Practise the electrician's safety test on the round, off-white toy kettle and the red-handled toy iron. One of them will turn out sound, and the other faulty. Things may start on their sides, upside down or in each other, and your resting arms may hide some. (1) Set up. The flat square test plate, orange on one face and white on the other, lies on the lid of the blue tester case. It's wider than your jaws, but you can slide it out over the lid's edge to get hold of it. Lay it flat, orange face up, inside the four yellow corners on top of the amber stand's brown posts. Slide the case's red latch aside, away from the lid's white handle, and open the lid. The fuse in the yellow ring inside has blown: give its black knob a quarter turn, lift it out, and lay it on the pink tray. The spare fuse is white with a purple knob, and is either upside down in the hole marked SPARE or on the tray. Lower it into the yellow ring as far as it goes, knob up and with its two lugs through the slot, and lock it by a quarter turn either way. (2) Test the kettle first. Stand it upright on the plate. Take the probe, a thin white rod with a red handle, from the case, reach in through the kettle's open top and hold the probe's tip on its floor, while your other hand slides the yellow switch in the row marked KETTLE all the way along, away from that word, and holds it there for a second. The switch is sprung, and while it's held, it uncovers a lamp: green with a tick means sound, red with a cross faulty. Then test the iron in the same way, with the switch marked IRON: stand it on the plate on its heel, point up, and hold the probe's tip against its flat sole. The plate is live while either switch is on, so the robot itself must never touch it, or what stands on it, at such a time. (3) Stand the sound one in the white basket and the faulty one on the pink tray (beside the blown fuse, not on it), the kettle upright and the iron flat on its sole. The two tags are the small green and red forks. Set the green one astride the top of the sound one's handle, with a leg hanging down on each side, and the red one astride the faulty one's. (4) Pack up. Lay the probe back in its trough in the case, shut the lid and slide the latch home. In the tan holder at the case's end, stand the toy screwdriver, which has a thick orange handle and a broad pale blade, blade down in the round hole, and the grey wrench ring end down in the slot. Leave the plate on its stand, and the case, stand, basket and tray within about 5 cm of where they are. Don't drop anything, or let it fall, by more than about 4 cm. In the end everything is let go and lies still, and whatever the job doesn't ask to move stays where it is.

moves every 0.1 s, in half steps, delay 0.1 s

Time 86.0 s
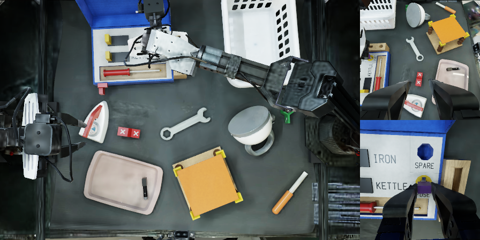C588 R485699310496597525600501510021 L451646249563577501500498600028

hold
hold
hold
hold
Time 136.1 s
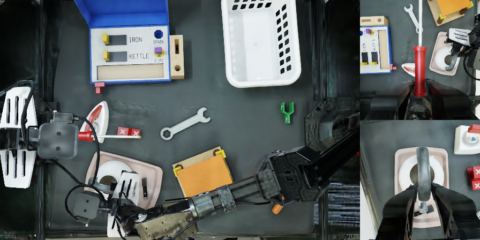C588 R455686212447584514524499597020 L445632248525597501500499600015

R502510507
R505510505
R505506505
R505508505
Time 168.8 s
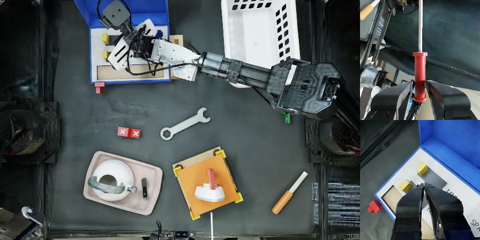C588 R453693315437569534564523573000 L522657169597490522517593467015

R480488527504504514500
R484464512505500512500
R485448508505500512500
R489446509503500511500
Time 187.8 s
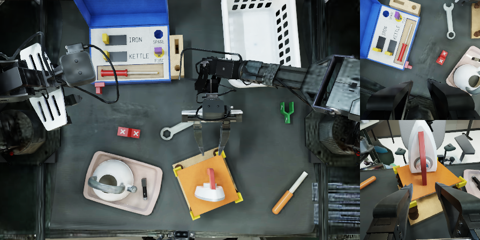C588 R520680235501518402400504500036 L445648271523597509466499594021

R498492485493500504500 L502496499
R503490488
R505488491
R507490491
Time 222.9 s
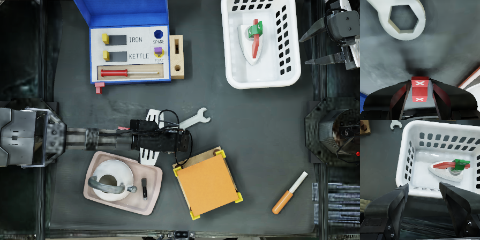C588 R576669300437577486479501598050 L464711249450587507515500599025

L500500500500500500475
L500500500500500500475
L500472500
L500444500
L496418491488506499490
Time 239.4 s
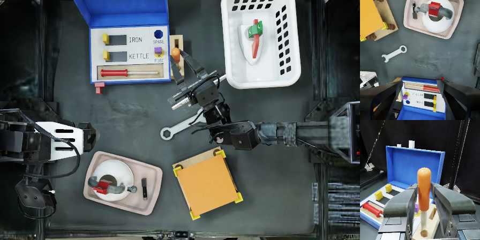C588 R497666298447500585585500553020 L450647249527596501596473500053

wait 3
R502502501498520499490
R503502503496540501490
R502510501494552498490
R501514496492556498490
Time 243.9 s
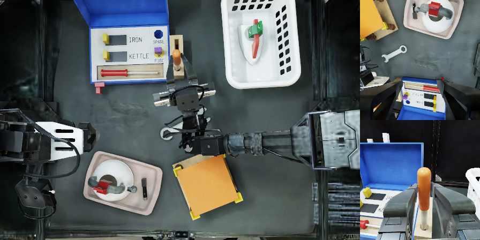C588 R498671298480504598598501520020 L450647249527596500596473500053

R500494500
R498496499
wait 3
R500496500
hold
R498516499
R498536501
R498550501
R499546502
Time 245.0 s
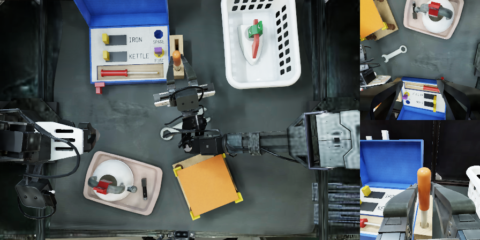C588 R497675298480503598598501520020 L450647249527596500596473500054

R502538501
R502536501
R500524500
R502514501
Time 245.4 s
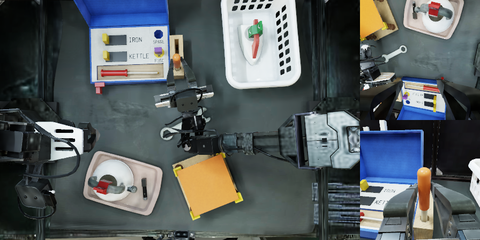C588 R497680299480503598598501520020 L450647249527596500596473500053

R502508501
R502506501
R502506501
R502506501
R501506502
R499504502
hold
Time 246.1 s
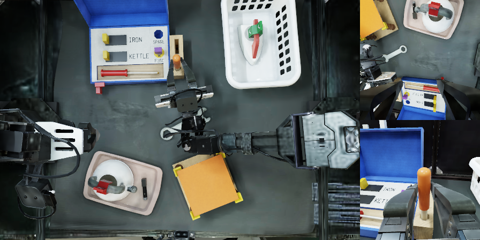C588 R497681299480503598598501520020 L450647249527596500596473500053

hold
hold
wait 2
R500500500498500499526 L499500502502500501487
R500500500500500500526 L499500502500500500487
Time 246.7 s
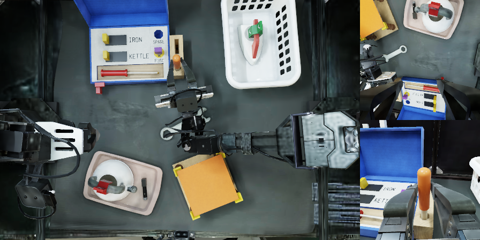C588 R497681298480504598598501520024 L450647249527596501596473500049

R500498500500500500520 L500500500500500500492
hold
hold
hold
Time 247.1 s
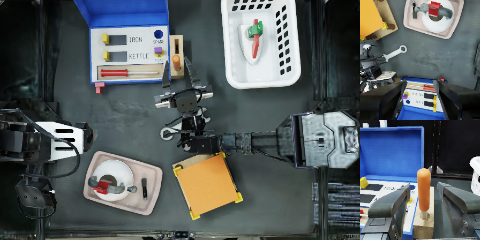C588 R497681298480504598598501520044 L450647249527596501596473500041

hold
R508498471
R515496440
R509492426499496502500
R500486427496492505500
R471460442489476516500
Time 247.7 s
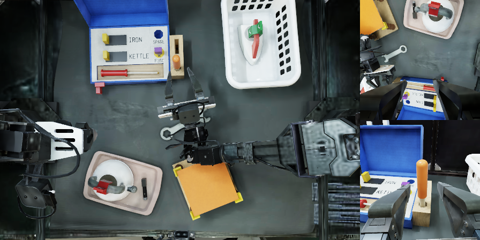C588 R499682288478504597597500522044 L450647249527596501596473500041

R443440446485460525500
R419412442479442531500
R407396434476430535500
R411382417476422533500
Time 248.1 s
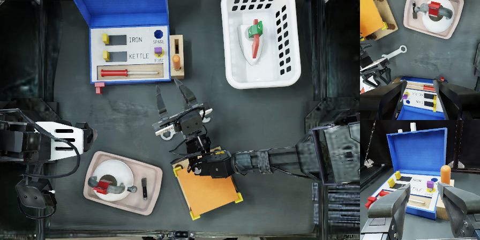C588 R487670279449509585585520549044 L450647249527596501596473500041

R424378410480420527500
R447376400482420520500
R466378393485420515500
R498386391490422507500
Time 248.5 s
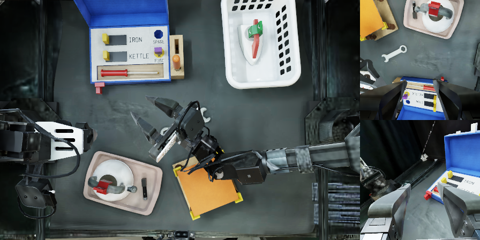C588 R476649261413509549548538579044 L450647249527596501596473500041

R521394390494422500500
R552416392501426490500
R572434400506430485500
R596462417511440476500 L522508502495478503500
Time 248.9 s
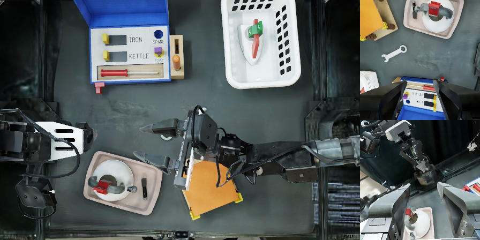C588 R483633241401513504509540591044 L450647249527596501596473500041

R613484432519446470500 L545514502490456506500
R629510458521456462500 L576526505485430508500
R640526475525462457500 L593534508481414509500
R641544507532476455500 L602546513481406509500
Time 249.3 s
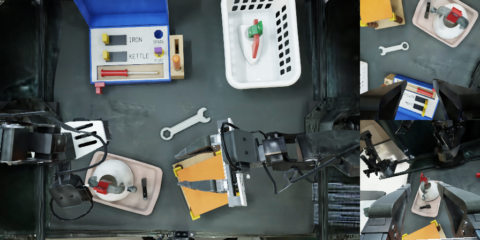C588 R503631232407530480489531594044 L459651249522598502593479531041

R643554524532484453500 L605554517483402510500
R637560545530496452500 L603564517485400510500
R634562557530504454500 L601570518485402508500
R621556564527510458500 L596582519487402509500
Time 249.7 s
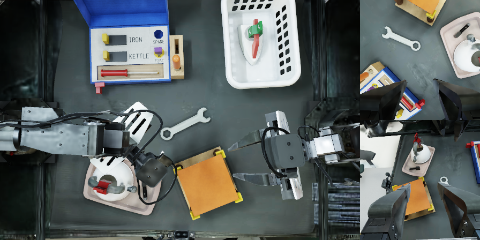C588 R529638237420557481487515598044 L476663250512599502557491581041

R614554566526514460500 L595588523490402507500
R587542554519514468500 L588600525491402508500
R563532541513512475500 L584608526494404507500
R531520523506508485500 L570608526496416505500
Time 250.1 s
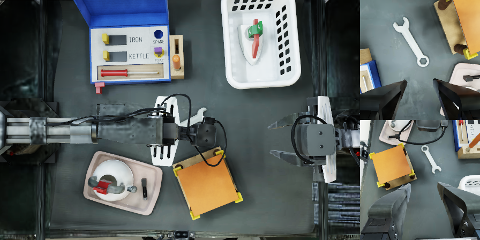C588 R549645247432574496496502600044 L492682252503600501499499600041

R509514511500506492500 L558604523496430505500
R498510501500502494500 L538580519499454502500
R494510498 L525558515500472500500
R492508498 L515522513501486496500
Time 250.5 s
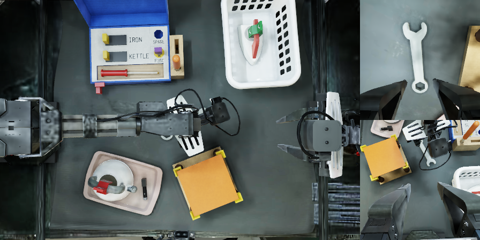C588 R552646250435576500498499600044 L501702254497600500461499592041

R492508498 L509498511499494496500
R494506498 L507484512500496494500
R496502499 L506484514502496494500
L504482514
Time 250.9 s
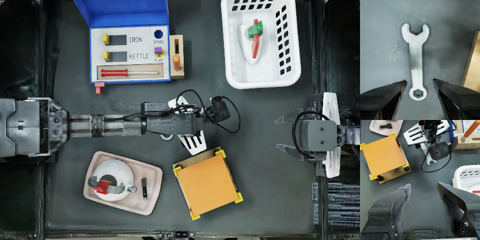C588 R552647250437577499498499600044 L502705254497600500458499591041

R498496499 L502484513
R498496499 L503484511
R498496501 L502484507
L501486502
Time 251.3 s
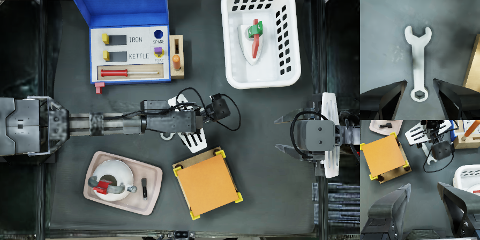C588 R552647250437578499498500600044 L502705255498600500457499590041

L502490501
hold
hold
hold
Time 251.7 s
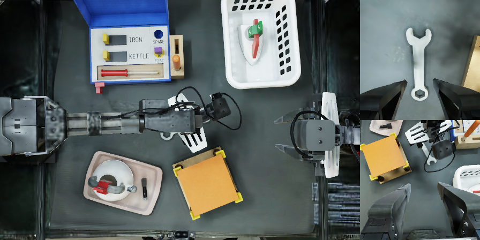C588 R552647250437577499499500600044 L502703255499600500457500590041

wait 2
L499512502
L500524500
L499540502
L497558503
L496564501
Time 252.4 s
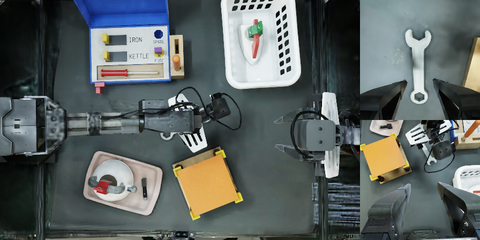C588 R551647250437577499499500600044 L503707255502600500457500590041

L494564500
L494546500
L494530500
L494520500
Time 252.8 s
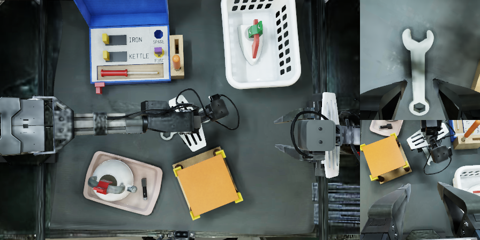C588 R551647250437577499498500600044 L503712255502600500457500590041

L494520500
L494520500
L494520500
L496514501
L496508501
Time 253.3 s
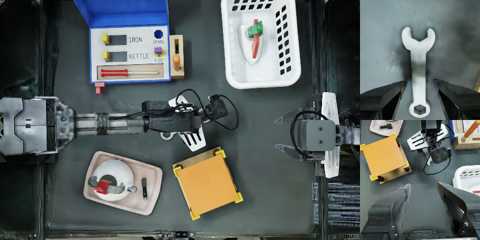C588 R551647250437577499498500600044 L502714255500600500457500590041

L500504500
hold
hold
R501500498498500499487 L498502499499500502460
R501500498500500500487 L499502502499500502460
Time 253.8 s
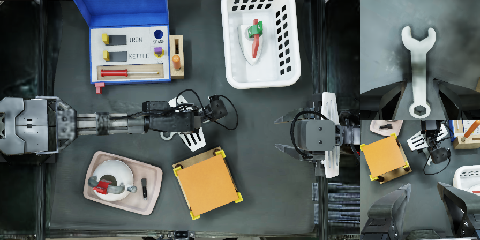C588 R551647250437577499498500600039 L502714256499600501456499590027

R500502500500500500492 L501502496498500499474
L501502496498500499480
L501504498500500500480
L501504496500500500480
L501476496
L501448496
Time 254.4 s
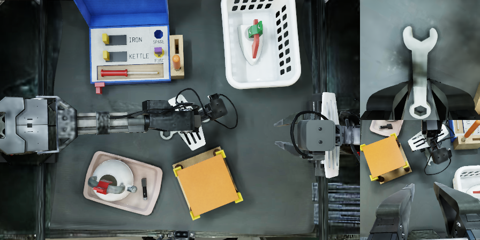C588 R551647250436577499498500600031 L502714256499600500456499590021

L507418504502496494490
L521392512506492485490
R490496512486514490500 L538370534514478466490
R479490523474528480500 L550362552521468454490
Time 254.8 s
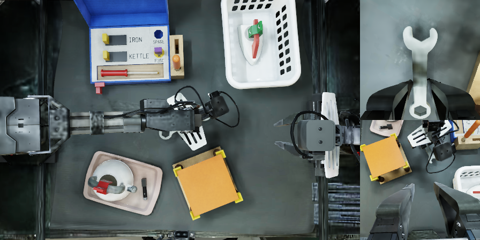C588 R551647250438578498500502600031 L503703258502600503451498587021

R460476547456544471500 L555354570522460444490
R446468557443552465500 L553354575523458440490
R438460580435554467500 L546354573520460437490
R434456592429552472500 L541352568516464436490
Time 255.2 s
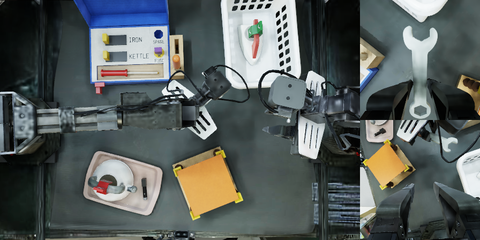C588 R544644258452587492527524593031 L512683268528594518432506573021

R441454606428546482500 L532360557513470439490
R449452612432540489500 L524366548510474443490
R463456614438532497500 L514390537509482455490
R474462613445528503500 L509412526507488467490
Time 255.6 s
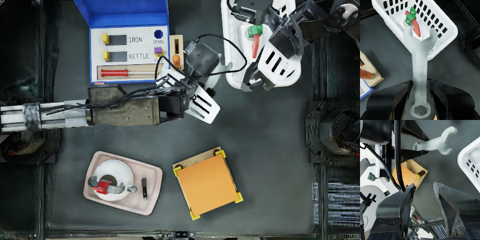C588 R532638280457583465558555560031 L518660278555577533424529558021

R484472593457520506500 L504444514505496481490
R487480575466514509500 L500466508503500488490
R486490535479508509500 L496476505502500494490
R485498508488504507500 L497480503
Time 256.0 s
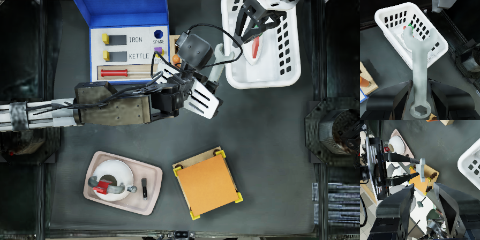C588 R529638296451573452564568537031 L519656280559573535425533557021

R490494493496500507500 L498478501
R495488488 L498480501
R501486488 L499482504
R501486488 L499486502
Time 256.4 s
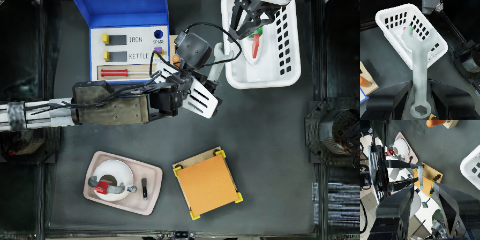C588 R527638297449571451563569535031 L519655280559573535425534557021

R503488488 L502492501
R502488486 L502494501
R503488488 L502496501
R503488490 L502496501
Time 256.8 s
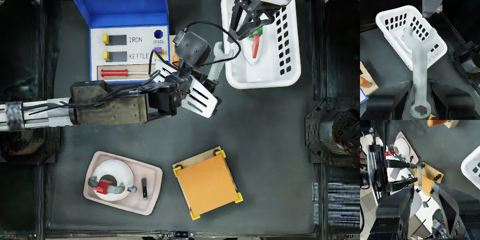C588 R527638296449570451562570535031 L518654280560572535425534557021

R502492492
R501494496
hold
hold
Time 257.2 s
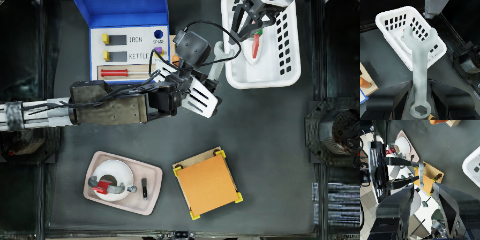C588 R528637295449570450562570536031 L519654280560572535425534557021

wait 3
R494508492498500499500
R487514486496498499500
R476528474
R469540470
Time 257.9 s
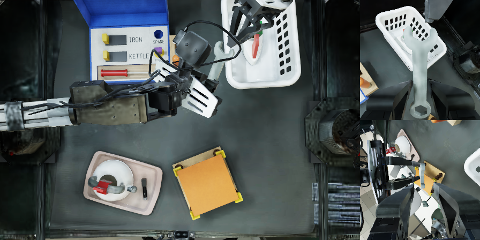C588 R527638294449570450561570536031 L519654280560572535425534557021

R470544473
R476538476
R484524489
R492512498
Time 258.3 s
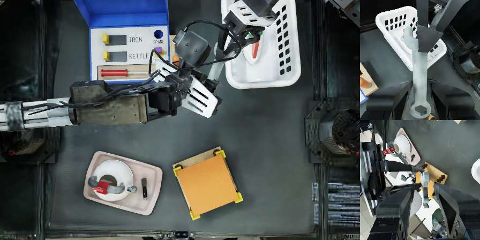C588 R522644289450570449561571536031 L519654280560572535425534557021

R499508502
R501508502
R499506502
R499504502
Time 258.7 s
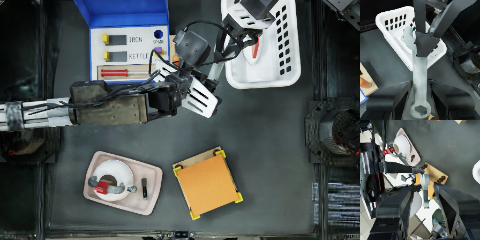C588 R521645288450570449561571536031 L519654280560572535425534557021

R499504502
R499504502
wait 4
R500502500498500499470
R502500501500500500470
R500498500500500500484
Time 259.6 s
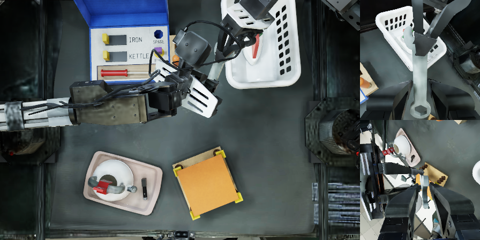C588 R521645288450570449562571535007 L519653280560572535425534557021

R500500500500500500494
R501500498500500500494
R500500500500500500494
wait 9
L500498500500500500519
L500498500501500498520
L500500500500500500516
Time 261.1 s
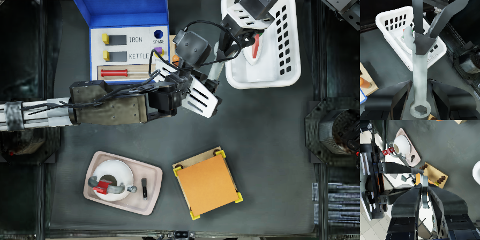C588 R521645288450569449561571535007 L519653280560572535426535557037

hold
L498504499
L500504500
L500504500
R499484512502504494494 L479480488
R500466523503508490494 L457454475
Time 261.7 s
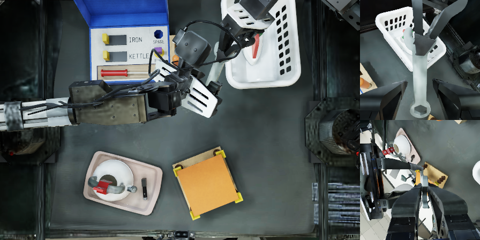C588 R521645288450570449562570535007 L518653280560572535425534557040

R492466556510516474494 L438436462501502502500
R489474584515522461495 L430438453503506505500
R478490598528530452494 L408454443505520520500
R472502598536532448495 L388464439506530531500
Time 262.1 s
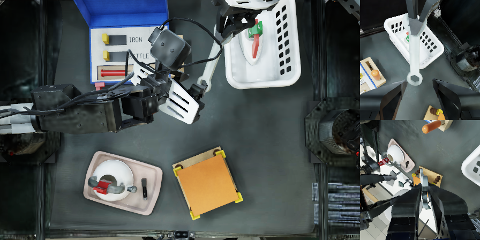C588 R520641299459581458577555531007 L507641276559572536426533558040

R458508582543534450495 L374478437507540540500
R451512571549538454495 L369488434506546543500
R436524550555540461495 L368496431504552545500
R428534534557542466495 L368500431502558544500
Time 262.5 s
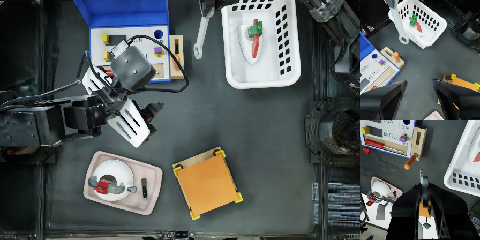C588 R511646314484598492597517519007 L482634265549584525440511579040

R427558517549534474495 L367504433503562542500
R432578506541526480495 L365506433501566542500
R454578508526518489495 L377508436498564537500
R474570511514512494495 L385508442496562534500
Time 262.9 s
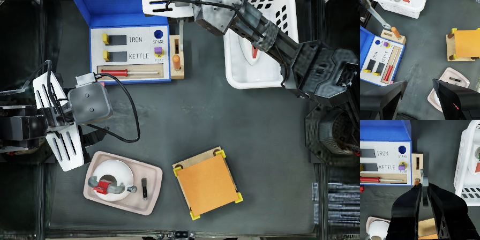C588 R498660314499599516600500507007 L458631255536593510475499597040

R494540515507508498495 L413510455497548526500
R501514513506506500495 L437512465496536522500
R504496509506504502495 L467516476498522516500
R504488507504504501495 L490518485499510512500
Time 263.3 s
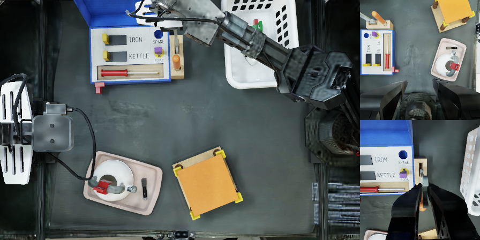C588 R497667315501598518600498505007 L445630250529596502498498600040

R504482507504504501495 L501518490498506508500
R504480509505504504495 L505520491500504508500
R502488507503504503495 L505518491498504508500
R502490507 L507518491498502508500
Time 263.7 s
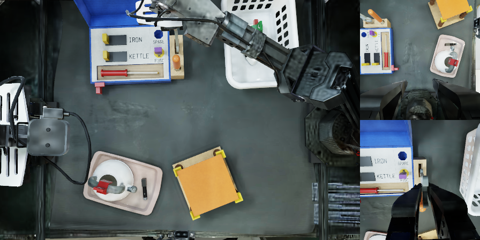C588 R497667316501598519600498504007 L444630249528596501499499600040

R503488503 L506514493498502506500
R503488503 L503508497
R501490502 L501504498
R499490502
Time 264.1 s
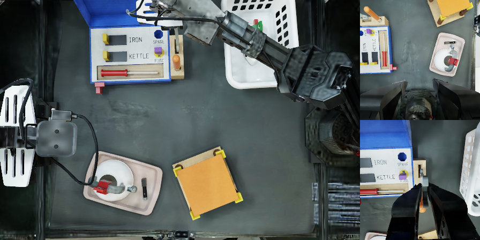C588 R497666316501598519600498503007 L445632249525597501500499600040

R500494500
hold
hold
hold
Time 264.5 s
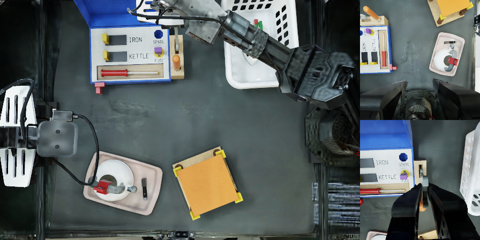C588 R497665316500598519600500503007 L445632249525597501500499600040

R500506500
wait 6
R499506502498498499495
R499508504494498500495
R499516504
R497522503
R498520501
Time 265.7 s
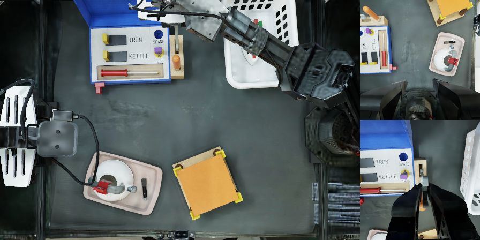C588 R497665317499599517600501503007 L445632249525597501500499600040

R499514498
R497508495
R499504496
R499504498
